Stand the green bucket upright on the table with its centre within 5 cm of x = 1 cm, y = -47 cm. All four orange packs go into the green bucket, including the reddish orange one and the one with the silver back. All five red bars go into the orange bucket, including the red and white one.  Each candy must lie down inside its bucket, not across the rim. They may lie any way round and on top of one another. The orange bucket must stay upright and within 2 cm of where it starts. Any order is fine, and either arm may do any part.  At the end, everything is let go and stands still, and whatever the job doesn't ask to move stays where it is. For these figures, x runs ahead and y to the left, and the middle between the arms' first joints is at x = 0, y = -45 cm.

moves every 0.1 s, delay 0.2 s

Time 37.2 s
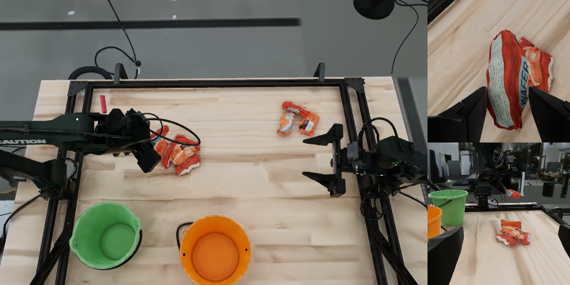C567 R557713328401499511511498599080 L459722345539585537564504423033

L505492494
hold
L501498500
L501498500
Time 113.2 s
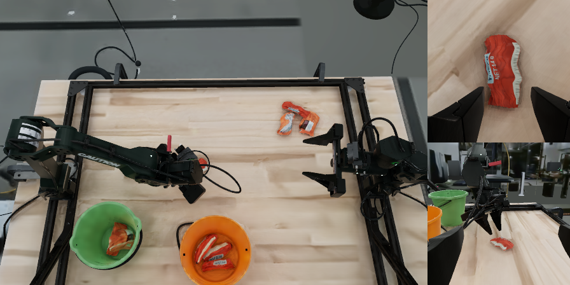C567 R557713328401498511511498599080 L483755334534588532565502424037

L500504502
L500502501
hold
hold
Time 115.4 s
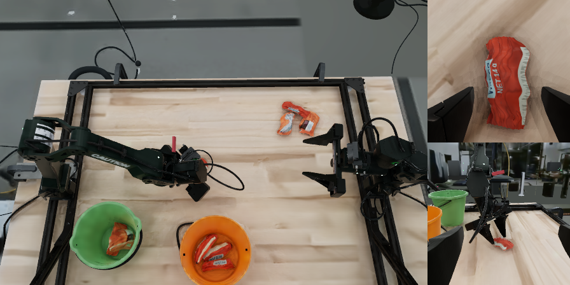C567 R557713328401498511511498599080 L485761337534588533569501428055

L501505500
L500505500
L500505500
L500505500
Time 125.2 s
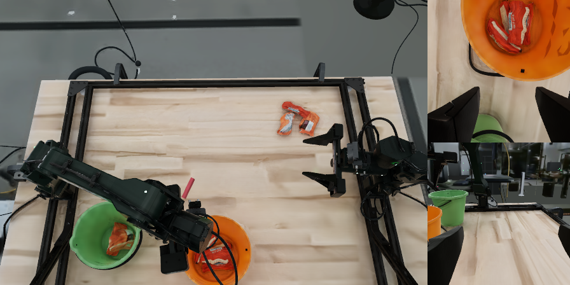C567 R557713328401498511511498599080 L478714284515599495514493401045

L468502514500499497500
L468504514499499497500
L467507514499499497500
L468508513499499497500
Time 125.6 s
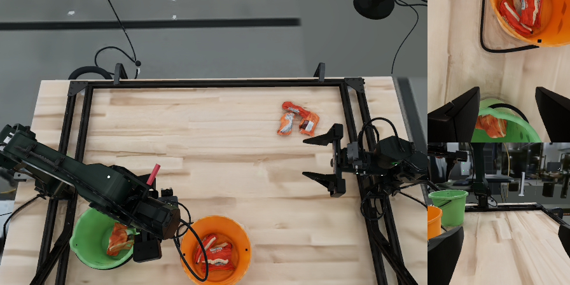C567 R557713328401498511511498599080 L464714289519598494515491402045

L469509513499499497500
L469510513499500497500
L469511513500499497500
L469513513500499497500
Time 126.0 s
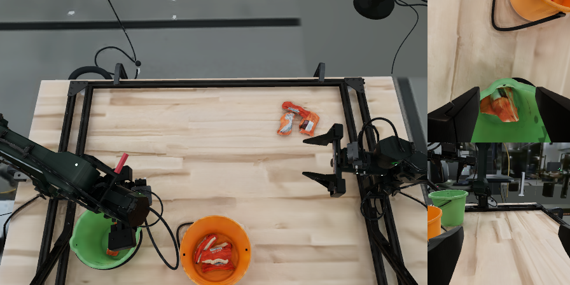C567 R557713328401498511511498599080 L451717295523597493515489402045

L469514513499499497500
L472512512499500497500
L483508508
L486507507500499498500
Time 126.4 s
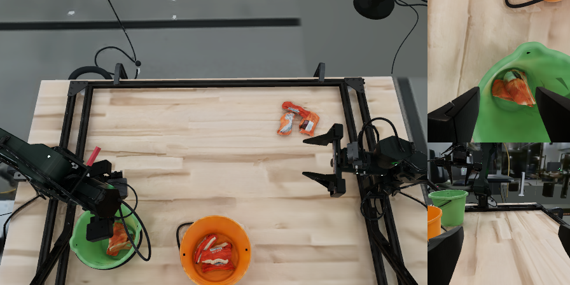C567 R557713328401498511511498599080 L439722300527596492516488402045

L486507507
L486506506
L489505505
L491504504500500499500
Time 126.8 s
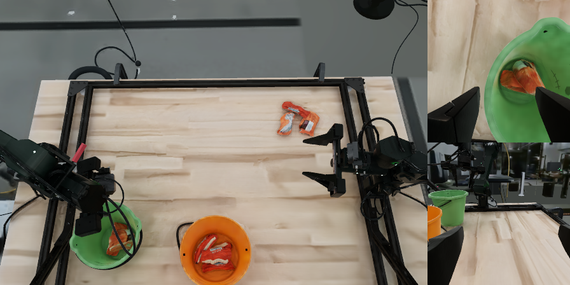C567 R557713328401498511511498599080 L434724302529596492517487402045

L493504503
L494503502
L495502502
L496502502500500499500
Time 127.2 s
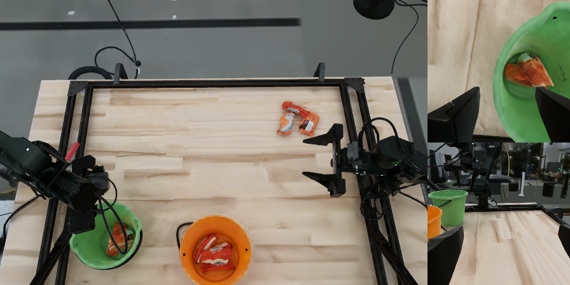C567 R557713328401498511511498599080 L431726304529595492516487402045

L496502502
L496502502
L497502502
L498501501
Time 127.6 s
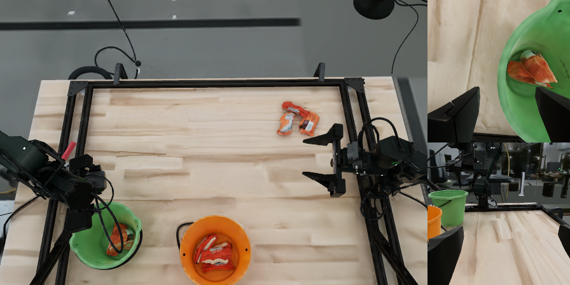C567 R557713328401498511511498599080 L429726304530595492516487402045

hold
hold
hold
hold
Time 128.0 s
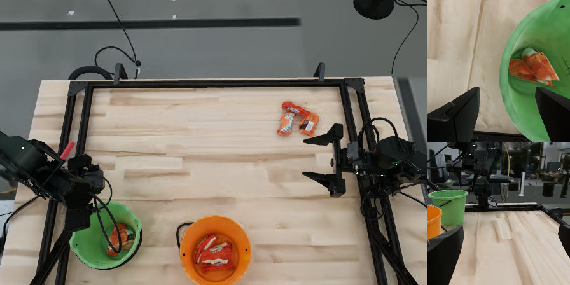C567 R557713328401498511511498599080 L428727305530595492515487402045

L503509499499499499495
L506516499499499499495
L506518499
L504514498
L502512498
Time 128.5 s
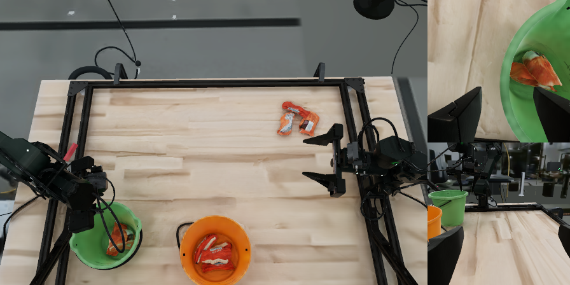C567 R557713328401498511511498599080 L430731305531595492517486402041

L502510499
L502508499
L502506499
L502505500
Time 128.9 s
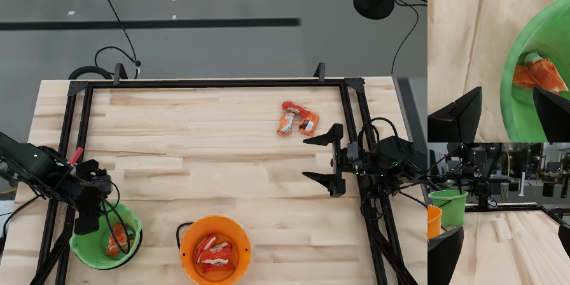C567 R557713328401498511511498599080 L431735304531595492517486402041

L501506500
L500506499
L501505499
L500503500
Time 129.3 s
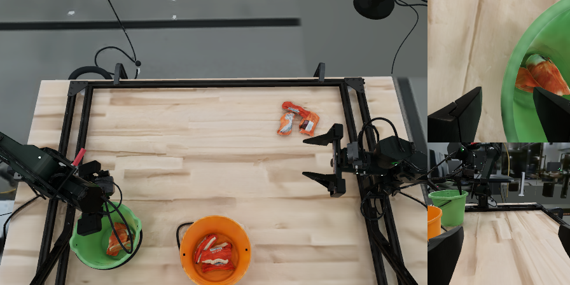C567 R557713328401498511511498599080 L432737304531595492517486402041

hold
hold
hold
L500501500500500500460
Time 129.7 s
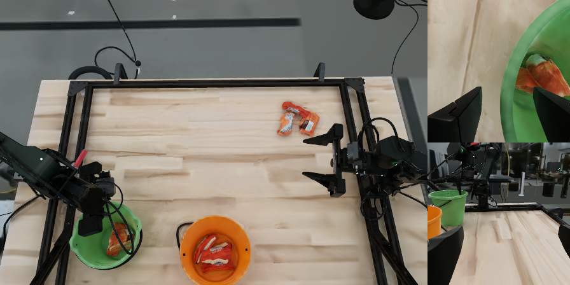C567 R557713328401498511511498599080 L432738304531595492517486402041

L500501500500500500460
L500500500500501500473
L500500500500500500489
L500500500500500500489
